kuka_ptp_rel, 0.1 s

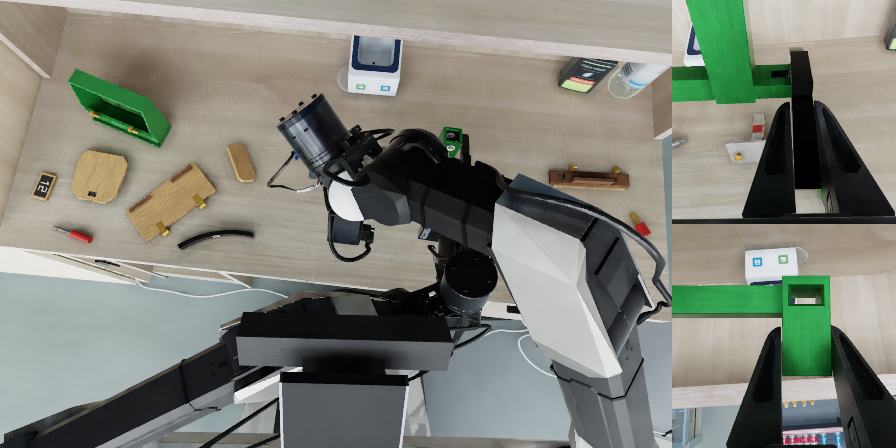R joints 52 126 -108 33 -39 -138, 401 -19 224, 58 -1 -81, 9 99 6, 26. L joints -69 158 -110 -54 61 8, 360 -177 188, 97 -13 -22, -14 -99 -3, 12. Camera 152 -2 830, 23 0 -97, 2 -100 0

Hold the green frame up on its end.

R: PTP_REL {A1 0.04, A2 0.06, A3 -0.16, A4 0.00, A5 0.06, A6 0.03}
R: GRIP(0.0)
L: PTP_REL {A1 0.08, A2 -0.15, A3 0.43, A4 -0.28, A5 0.16, A6 0.05}
L: GRIP(0.0)
